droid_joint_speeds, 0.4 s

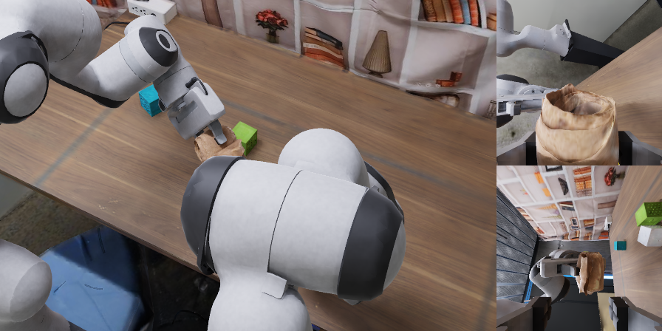R joints 47 9 -43 -157 119 88 -27, 412 -42 235, 38 92 9, 3 8 -100, 52. L joints 6 13 -7 -126 -51 104 -86, 467 93 226, -32 -76 -56, 21 52 -83, 59. Camera -160 -302 1110, 54 27 -79, 46 -89 0

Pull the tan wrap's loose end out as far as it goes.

[0.10, 0.03, 0.10, 0.07, 0.22, 0.07, 0.05, 0.31, -0.01, 0.00, 0.01, 0.00, 0.00, 0.00, 0.00, 0.33]
